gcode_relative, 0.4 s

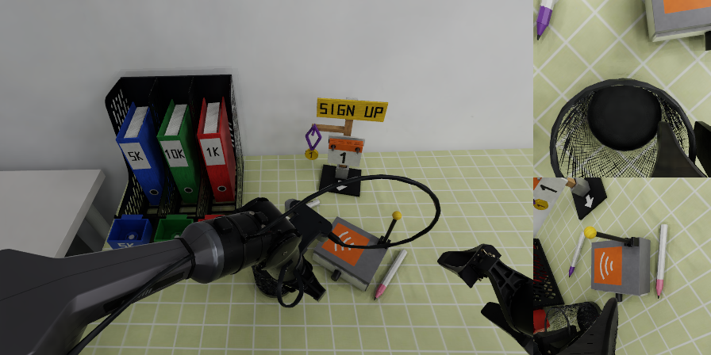R 191 -243 166, 63 22 -74, -47 -65 -59, 97. L 252 3 81, 20 -16 -97, -70 -71 -2, 19. Camera 23 24 591, 67 4 -74, 0 -100 -5

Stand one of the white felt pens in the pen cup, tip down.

T1 G91 G1 X18.2 Y1.6 Z14.2 A-0.7 B5.0 C0.6 S88.9
T2 G91 G1 X-4.2 Y5.0 Z20.9 A0.0 B0.0 C0.2 S18.8
